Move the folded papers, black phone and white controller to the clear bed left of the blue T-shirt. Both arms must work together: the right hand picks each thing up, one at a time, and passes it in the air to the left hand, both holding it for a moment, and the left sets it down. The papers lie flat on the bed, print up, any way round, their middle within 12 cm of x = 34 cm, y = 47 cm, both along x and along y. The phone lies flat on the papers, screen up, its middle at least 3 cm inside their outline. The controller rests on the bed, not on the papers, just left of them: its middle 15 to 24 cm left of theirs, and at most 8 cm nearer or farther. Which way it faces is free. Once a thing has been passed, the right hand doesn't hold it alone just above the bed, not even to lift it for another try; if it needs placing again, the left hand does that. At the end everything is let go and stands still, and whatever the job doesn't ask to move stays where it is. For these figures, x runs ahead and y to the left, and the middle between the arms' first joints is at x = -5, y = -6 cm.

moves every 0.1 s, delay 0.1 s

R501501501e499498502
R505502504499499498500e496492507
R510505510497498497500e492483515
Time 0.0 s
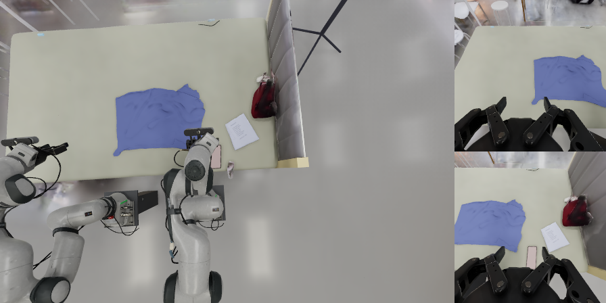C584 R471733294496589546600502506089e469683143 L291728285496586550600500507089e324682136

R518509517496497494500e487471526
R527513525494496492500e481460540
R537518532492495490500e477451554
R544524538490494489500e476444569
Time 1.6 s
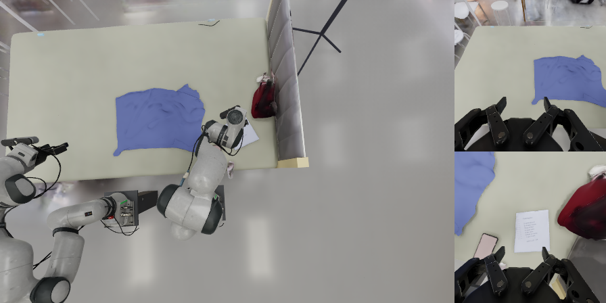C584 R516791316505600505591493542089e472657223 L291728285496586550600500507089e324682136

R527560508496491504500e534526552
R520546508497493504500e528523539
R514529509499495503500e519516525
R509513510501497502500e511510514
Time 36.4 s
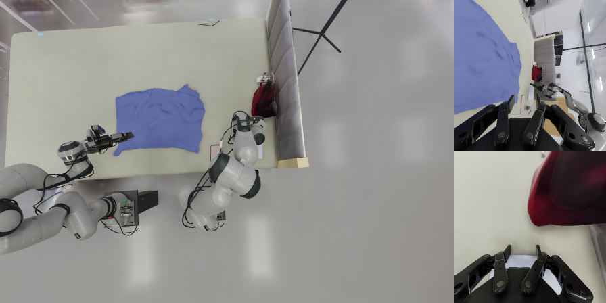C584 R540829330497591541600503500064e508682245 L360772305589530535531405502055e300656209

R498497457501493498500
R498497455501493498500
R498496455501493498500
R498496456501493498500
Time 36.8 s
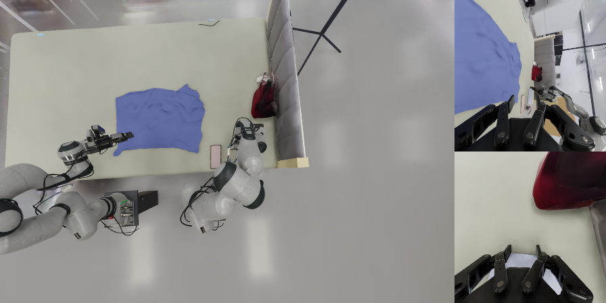C584 R539829317493591541600504507064e513679237 L360772305589530535531405502055e300656209

R499495457501493497500
R499496459501493498500
R500495461502493498500
R501495467502494498500
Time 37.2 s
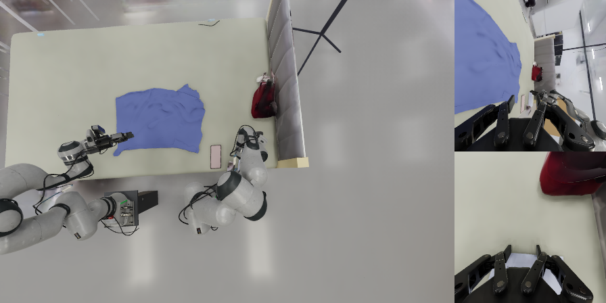C584 R538829304491591540599504513064e515677227 L360772305589530535531405502055e300656209

R501495472502495498500
R501494480502496499500
R501492486502496499500
R501479492501498499500
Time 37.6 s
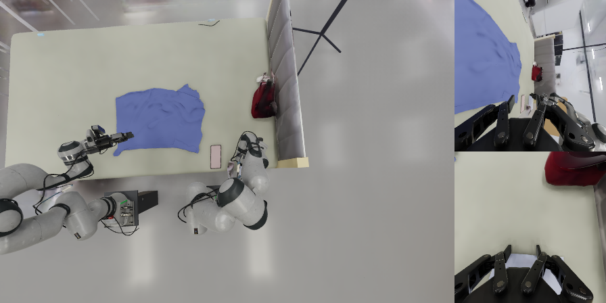C584 R539829296490591540598503517064e515675221 L360772305589530535531405502055e300656209

R502466495501500499500
R502458490499509501500
R503454483497518503500
R502462472495528505500
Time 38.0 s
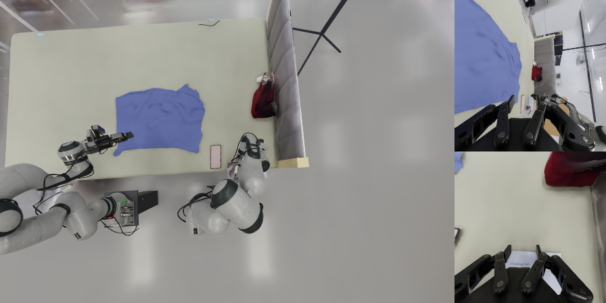C584 R538824292489591540599505514064e508670220 L360772305589530535531405502055e300656209

R501472464494534507500
R500480460494538509500
R499485460495540511500
R500487462497541511500
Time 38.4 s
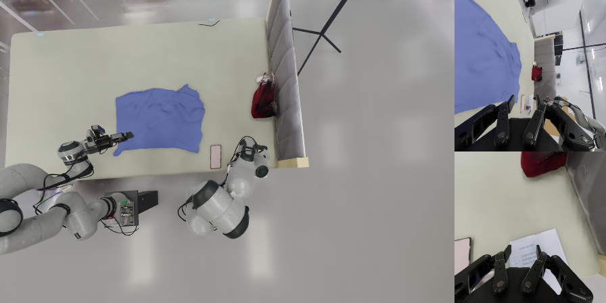C584 R538817282494593536597514480064e494662219 L360772305589530535531405502055e300656209

R500487465499541512500
R501487466501540512500
R502487467503539513500
R507487467509531517500
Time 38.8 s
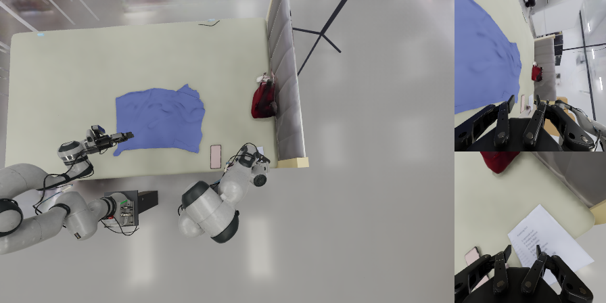C584 R537815269496594535578525442064e486659218 L360772305589530535531405502055e300656209

R511487468515524520500
R518487468523516523500
R523488467528510525500
R527490469533507525500
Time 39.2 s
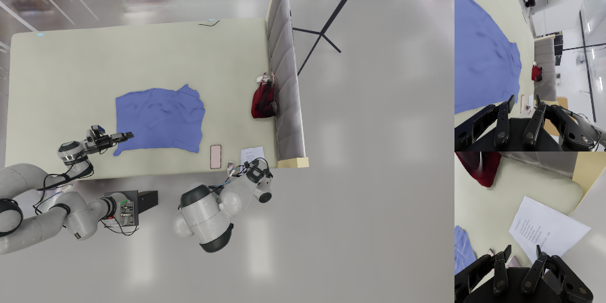C584 R536813260487588546556545430064e483657214 L360772305589530535531405502055e300656209

R531494471535506524500
R533499473537506523500
R534504473538506523500
R535507473539507521500
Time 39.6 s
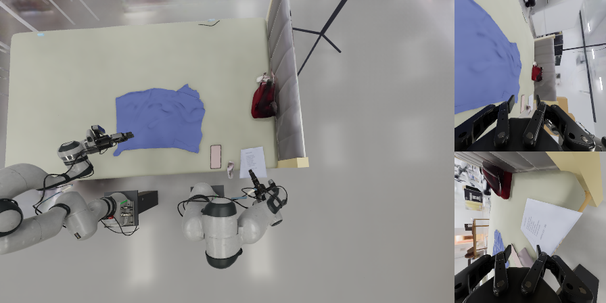C584 R539806247470559575530580449064e498663199 L360772305589530535531405502055e300656209

R536508473540507520500
R534517476535507516500
R531525479531506512500
R526539488521504506500
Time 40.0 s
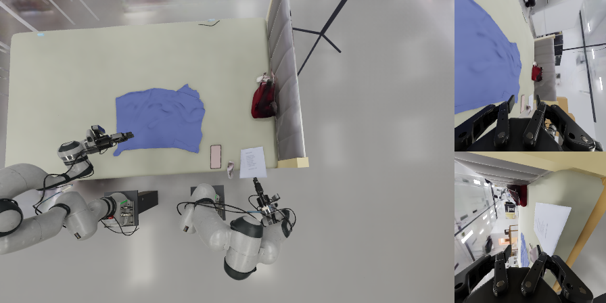C584 R544805238467523592505597478064e517680181 L360772305589530535531405502055e300656209

R521548495514502501500
R518552501509501498500
R515552503506500496500
R514544502505500496500
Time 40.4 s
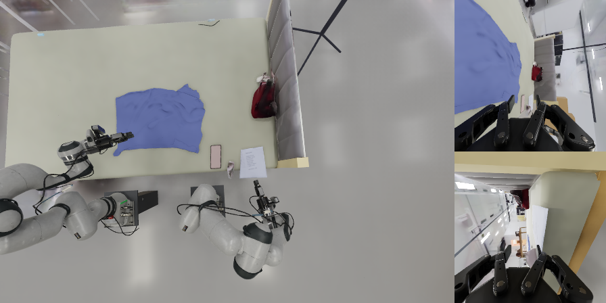C584 R546816236469509594498599490064e527697172 L360772305589530535531405502055e300656209

R514537501503501495500
R513527501502501495500
R512520501502501495500
R511515501501500495500
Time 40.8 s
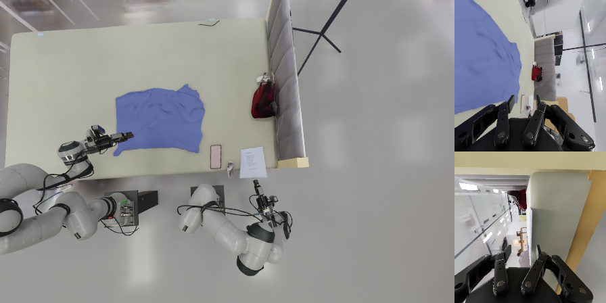C584 R547823236469506595497600492064e530705170 L360772305589530535531405502055e300656209

R510512502501500494500
R510511502501500495500
R509511503501501495500
R508510503501501496500
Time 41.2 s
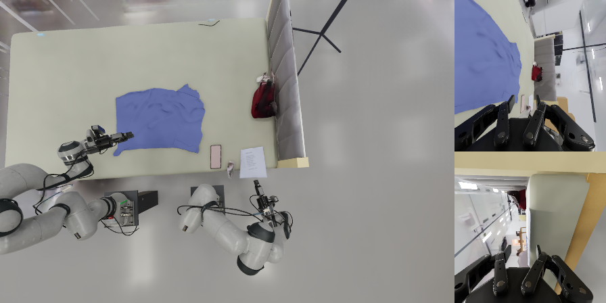C584 R548824235468507595498600492064e530706170 L360772305589530535531405502055e300656209

R506509503501501497500
R504506502
R503504502
R503501501
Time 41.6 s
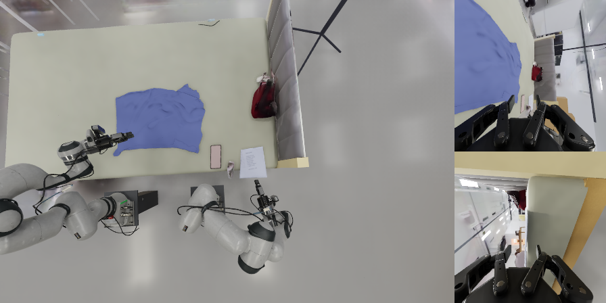C584 R549826236468507595502600494064e532709170 L360772305589530535531405502055e300656209

R503499501
R503498501
R502497501
R500497500
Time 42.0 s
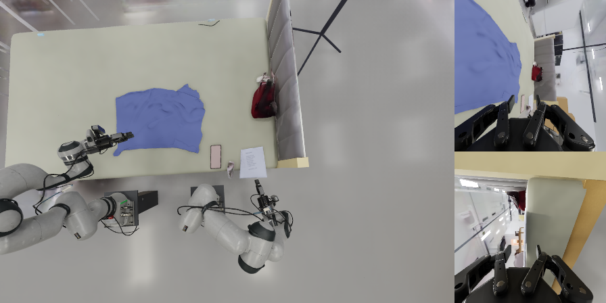C584 R550827236469507595502600493064e532709170 L360772305589530535531405502055e300656209

R500498500
R499498499
R499498499
R499498499
R499498499
R497498504
R494498509
R491499517
R488500521
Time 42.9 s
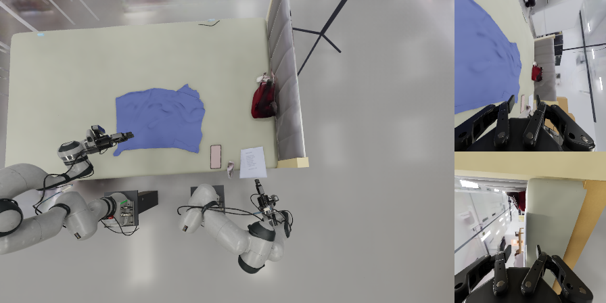C584 R550827237470507595502600493064e532709170 L360772305589530535531405502055e300656209

R488500521
R489500519
R491500516
R493500513
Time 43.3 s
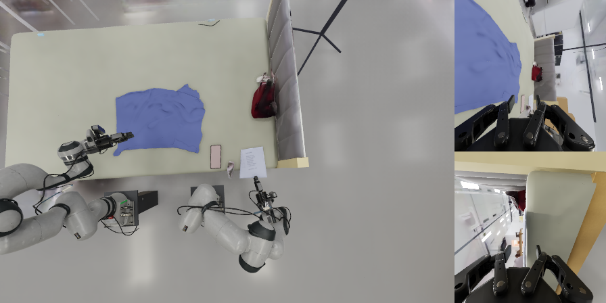C584 R548827243470506595501600494064e532709171 L360772305589530535531405502055e300656209

R494500511
R494500509
R494500510
R494500510
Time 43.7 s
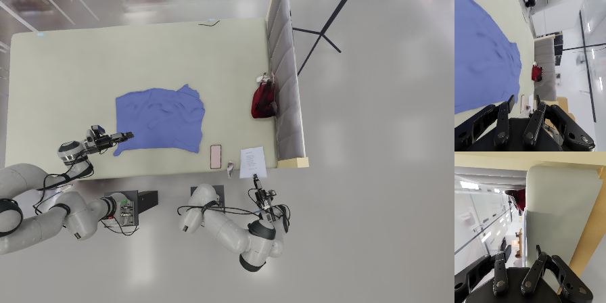C584 R546827246470506595501600494064e533708172 L360772305589530535531405502055e300656209

R495500509
R496500507
R497500504
R497500503
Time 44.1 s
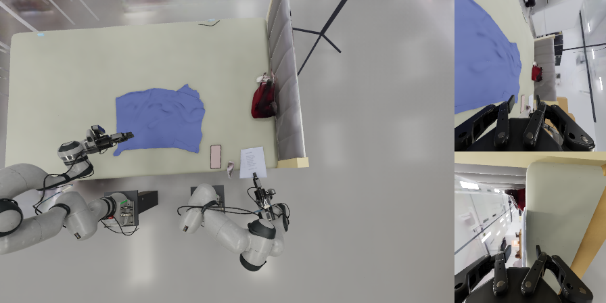C584 R545828248470506595501600494064e533708173 L360772305589530535531405502055e300656209

R498500502
R498500502
R498500501
hold
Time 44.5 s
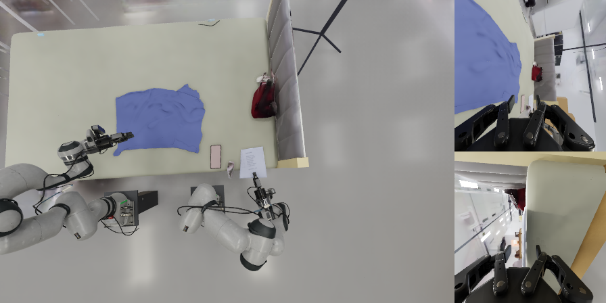C584 R545827249470507595502600494064e533708174 L360772305589530535531405502055e300656209

hold
hold
hold
hold
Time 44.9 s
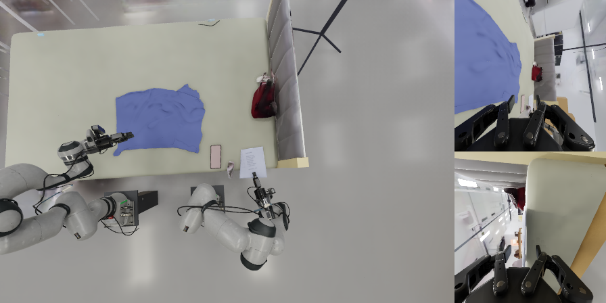C584 R545828249469507595502600493064e533707174 L360772305589530535531405502055e300656209

hold
hold
R500499501501499500460 L503503502500500498500
R500499501501499500460 L507507503500499495500
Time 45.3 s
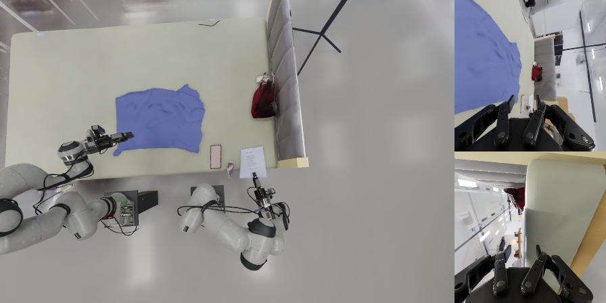C584 R545828248469508595502600493062e533707174 L360772305589530535531405502055e301656210

R500499501501499500460 L516516508501498488500
R500499500501499500460 L522526512502498483500
R501499500501499500460 L526539515503497481500e638554597
R501499500501499500470 L527553516503498481500e626574605
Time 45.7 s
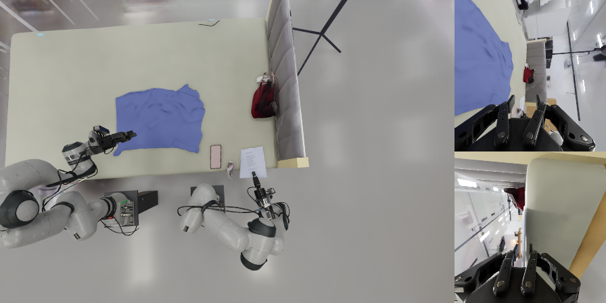C584 R545828249469508595502600493025e533707174 L365768308591513539514401500055e314659219

R501498500501499500480 L520562512500499487500
R501498499500500500490 L510561506498500491500
R501492499499500500491 L502539505498500494500
R501484499499500500491 L498516505499500495500
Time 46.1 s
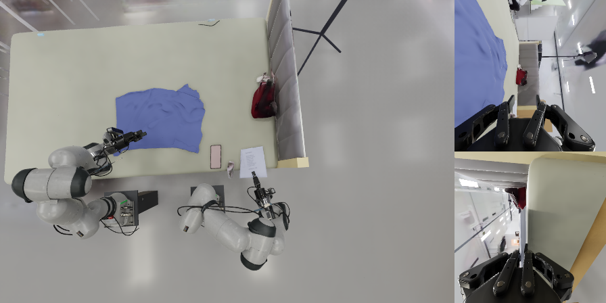C584 R545827249469506595502600494009e533707175 L373782310591499541500400498055e342674241

R499465503 L496502505500499496500
R496448506 L496495504500499496500
R490430514 L496495502499499496500
R486419520499500502491 L497496500499499496500
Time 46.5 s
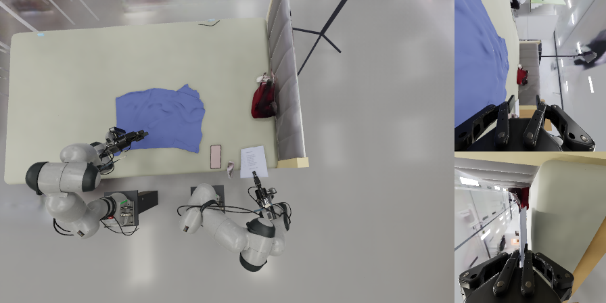C584 R545820250468506595504600495009e531701176 L373785312592498540499400498055e345679245

R472426529499497502491 L497498499499499497500
R459437536498495503491 L498499499
R444457545498492503491
R434472552498490503491
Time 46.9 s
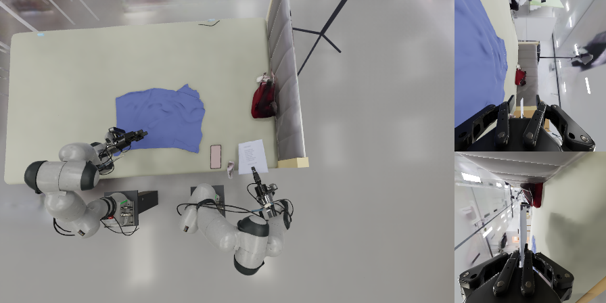C584 R541802257465505594505600496009e524686181 L372784312591496541497400498055e344680246

R430483556498488503491
R430489556498488502491
R431492556498488501491
R433492554499488500491
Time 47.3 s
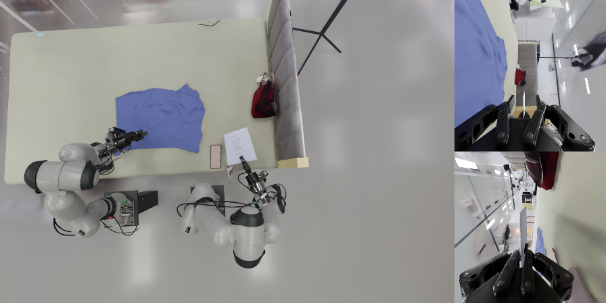C584 R519794276452502588501600498009e520679193 L372784312591496541496400498055e344680247

R434492553499488499491
R435492552499488499491
R433493547499488499491
R430494542499488498491
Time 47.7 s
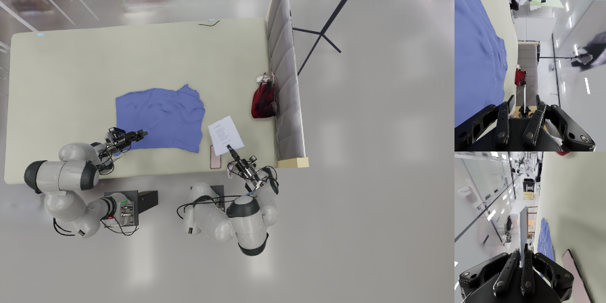C584 R501791291441500581500600500009e520678202 L372784312591496541496400498055e344680247

R425497531499488498491
R422499522499488499491
R419501515499488499491
R418502512499488499491
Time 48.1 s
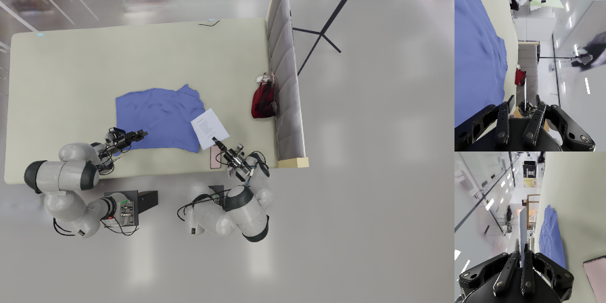C584 R478789303430500571500600500009e519677212 L372784312591496541496400498055e344680247

R417502512499488500491
R416502513500488500491
R416502515500488501491
R415502516501488501491
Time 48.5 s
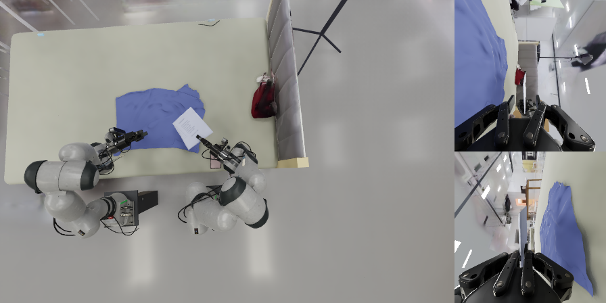C584 R452789306421500561500600500009e517677222 L372784312591496541496400498055e344680247

R418502516501489502491
R421502517501490502491
R440502518501492502491
R456502517500495502491
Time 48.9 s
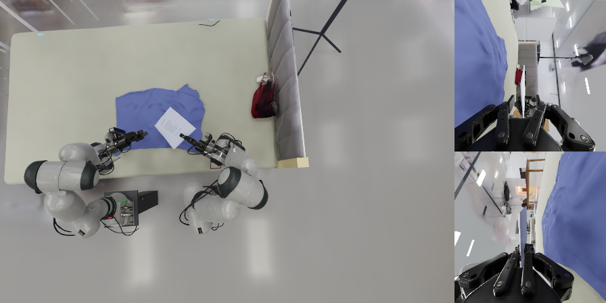C584 R423789308412499547500600500009e516682236 L372784312591496541496400498055e344680247

R478501516
R493501514
R501500512
R503500510
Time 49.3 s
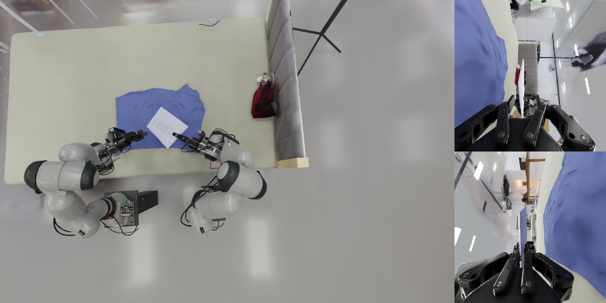C584 R414790310410499543499600500009e516685242 L372784312591496541496400498055e344680247

R503500509
R503500508
R502499507
R501498505
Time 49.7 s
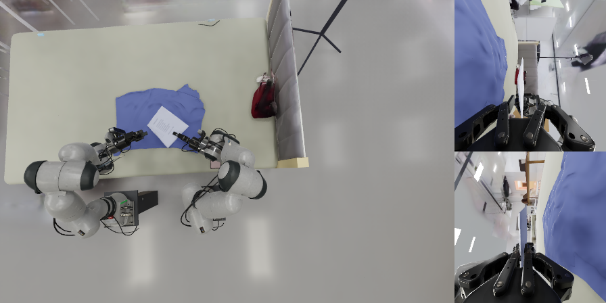C584 R414790311410499544499600500009e516686242 L372784312591496541496400498055e344679246

R501498503
R501498501
hold
hold
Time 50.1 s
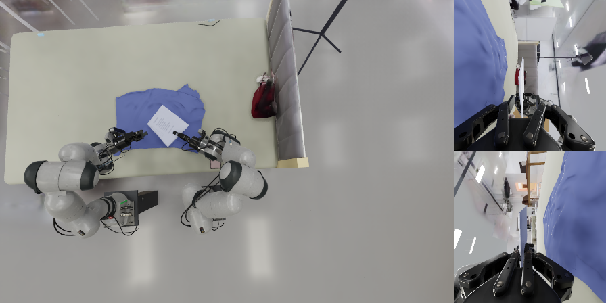C584 R415790312411498545498600500009e517687242 L372784312591496541496400498055e344679246

hold
hold
R499500498
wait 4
L504501502
L507501503500500501500
L514503507499500502500
L521506511499500503500
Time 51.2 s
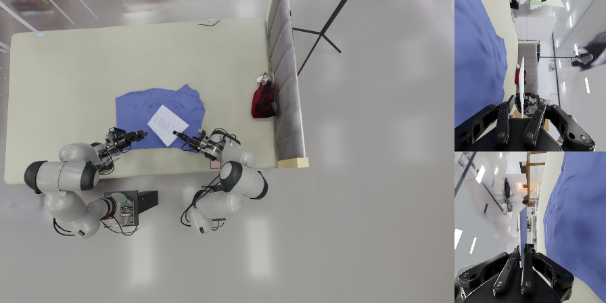C584 R415790312411498545498600500009e518687242 L373784311591496540496400498055e344679246

L525508516499499504500
L526508517500499504500
L522508515500499503500
L518507514500499503500
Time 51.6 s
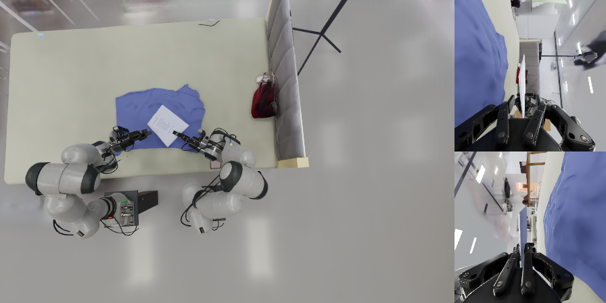C584 R414790312411498545498600500009e518687242 L378785313592498540499400499055e346679244

L514508514499499503500
L513507514499498503500
L512507513
L512506512
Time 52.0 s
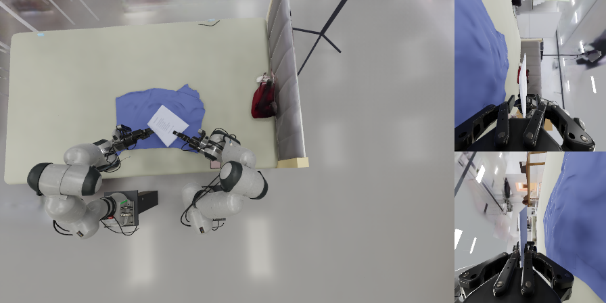C584 R415790312411498545498600500009e518687242 L383786315592501539501400499055e348679243

L511506511
L511506511500499502500e499500501
L510506511e498500501
L508505510
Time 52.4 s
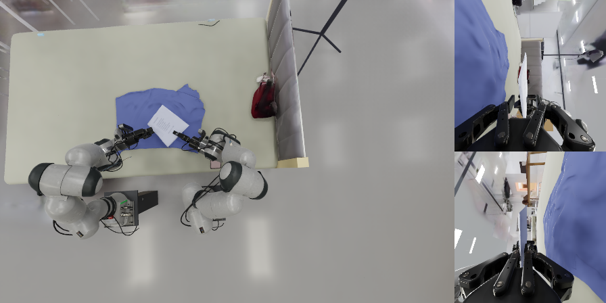C584 R415790312411498545498600500009e517687241 L386787316592501539502400499055e348679242

L504504509
L502504509
L501504509
L500503508
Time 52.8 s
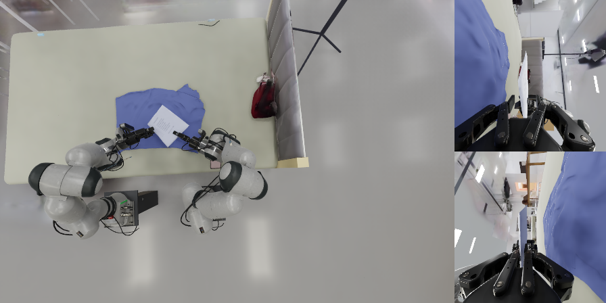C584 R415790312411498545498600500009e517687241 L387787317592502539503400500055e348679242

L500502505
L500501503
hold
hold
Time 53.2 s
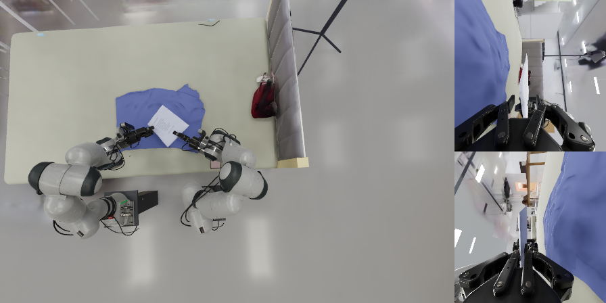C584 R415790312411498545498600500009e517687241 L387788319592502540503400500055e348679243

hold
L500500499500500501460
L500500499500500501460
L500500499500500500460
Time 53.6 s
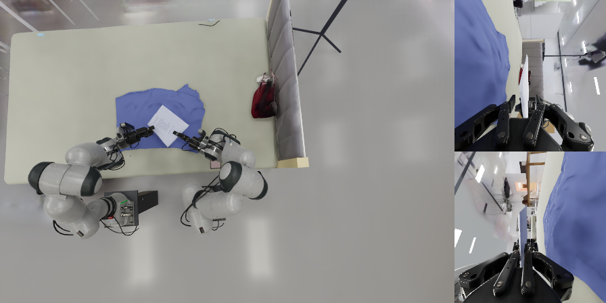C584 R415790312411498545498600500009e517687241 L387788319592503540503400500047e348679243

L500499499500500500460
L500500498500500500467
L500500498500500500477
L500499498500500500486
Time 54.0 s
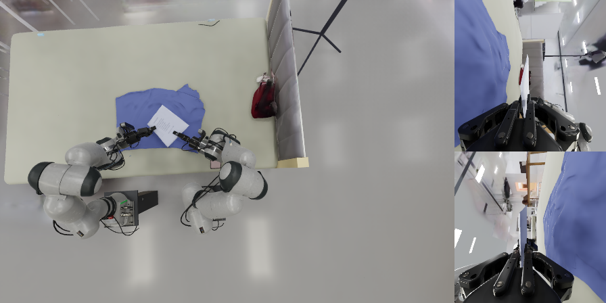C584 R415789312411498545498600500009e517687241 L387788319592503540503400500012e348679243

L501498498500500500491
L501498498500500500491
L501498498500500500491
L501498498
L501498498
L501498499
L501498499
L501498499
L501498499
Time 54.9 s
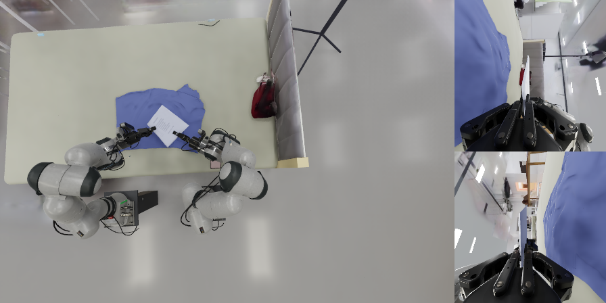C584 R414789312411498545498600500009e517687241 L387788319591504540504400500009e348678243

L501499499
hold
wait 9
R501501501500500499540
R501501501500500499540
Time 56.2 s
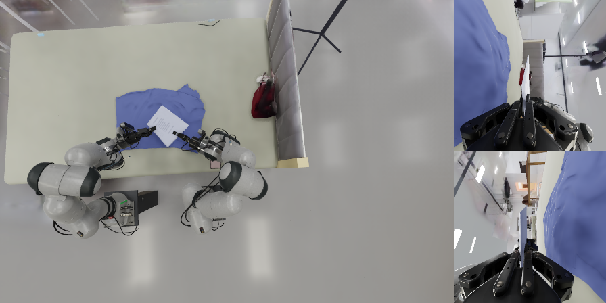C584 R414789312411498545498600500010e517687241 L387788318591504541504400500009e348678242

R501501501500500499540
R500500500500500500540 L497502501
R499500499500500500540 L494504503
R499500499500500500540 L493504503
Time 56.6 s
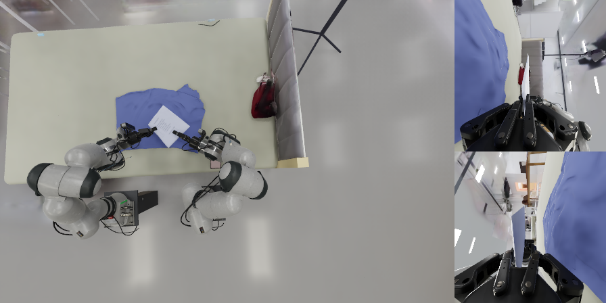C584 R415790312411498545498600500044e517687242 L389787317592502539503400500009e348678242

R499500499500500500540 L494504504
R499500499500500500530 L494503504
R500500499500500500521 L496503503
R500500499500500500511 L498503502
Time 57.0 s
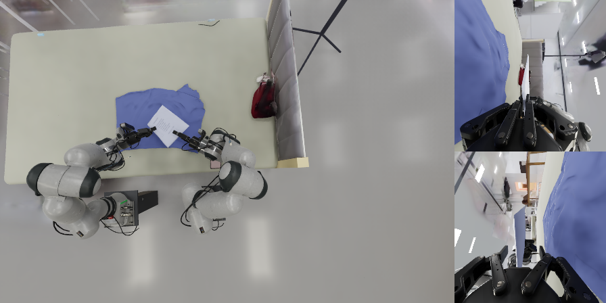C584 R415790312411498545498600500078e517687242 L388787318592503540503400500009e348678242

L500503501
L501503500
L501503500
L501503500
L501503500
L501502501
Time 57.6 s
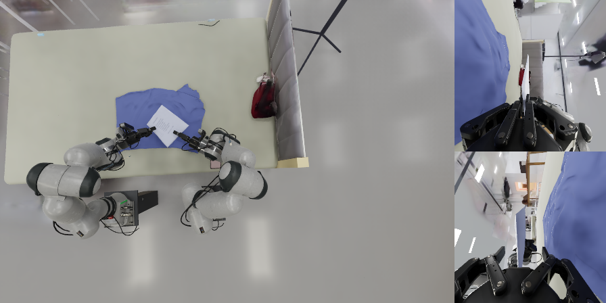C584 R415790312411498545498600500089e517687242 L387787318591503541503400500009e347678242

L502501501
L502501501
R501500499
R502500498
R511500494 L496501499
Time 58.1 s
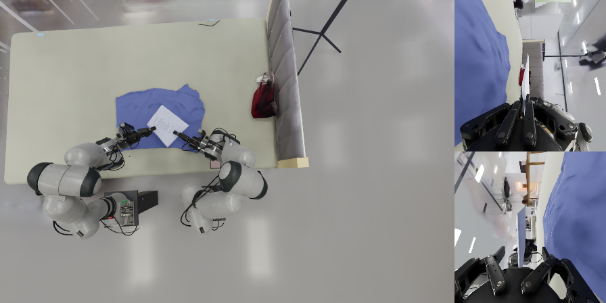C584 R415790312411499545498600500089e517687241 L387788319591503541503400500009e348678243

R519499490 L490502497499499500491
R530499485499499498500 L468503493498496501491
R537497482498498496500 L448504489497493501491
R538497482495496491500 L426504484496491502491
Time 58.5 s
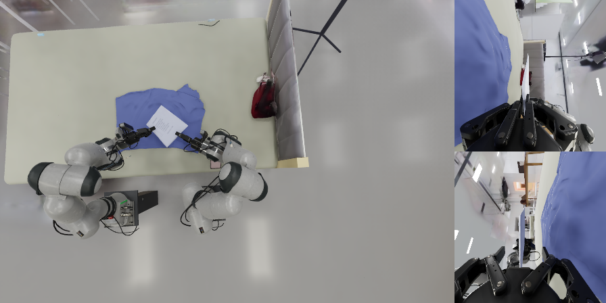C584 R419792310411501545501600499089e516685239 L384789318591505542505400501009e347679243

R535498483492494485500 L415501480495489501491e462487507
R529499483489491480500 L411498478496488500491e457486507
R525501482488488475500 L412495477496487500491
R523505481487487472500 L414492477497487499491
